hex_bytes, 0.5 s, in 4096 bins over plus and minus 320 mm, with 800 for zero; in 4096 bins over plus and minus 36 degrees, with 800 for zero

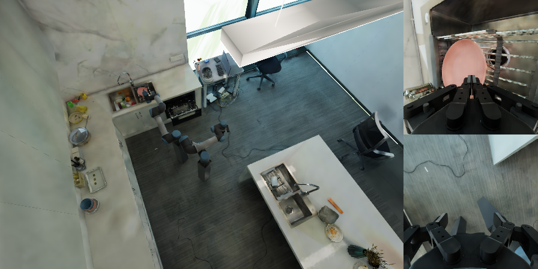R 255 2289 1162, 1 100 -1, 14 -2 -99, 85. L -921 2558 2046, -28 76 58, 33 65 -69, 1. Camera 2987, 0 89 45, 100 0 0

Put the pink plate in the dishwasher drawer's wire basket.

80080080080080080000375D85C7EC85D88EC01FFF
